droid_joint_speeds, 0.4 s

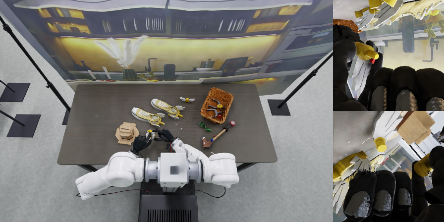R joints -89 -68 35 -83 -36 -15 -28, 303 116 104, -20 98 -3, -98 -20 -4, 17, tips 9 -144 199, 8 -164 192, 2 -128 109, 15 -127 98, 24 -125 89. L joints 107 -42 -42 -91 61 18 68, 294 139 104, 44 -75 -50, 77 2 64, 31, tips -16 139 192, -8 173 187, -18 123 105, -6 123 92, 0 126 80. Camera -151 42 1347, 47 -2 -88, 0 -100 2

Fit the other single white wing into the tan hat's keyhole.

[0.00, 0.00, 0.00, 0.00, 0.00, 0.00, 0.00, 1.00, 0.000, 0.000, 0.000, 0.000, 0.000, 0.000, 0.000, 0.000, 0.000, 0.000, 0.000, 0.000, 0.000, 0.000, 0.000, -0.05, -0.02, -0.02, 0.12, -0.02, -0.08, 0.06, 0.63, 0.000, 0.000, 0.000, 0.000, 0.000, 0.000, 0.000, 0.000, 0.000, 0.000, 0.000, 0.000, 0.000, 0.000, 0.000]
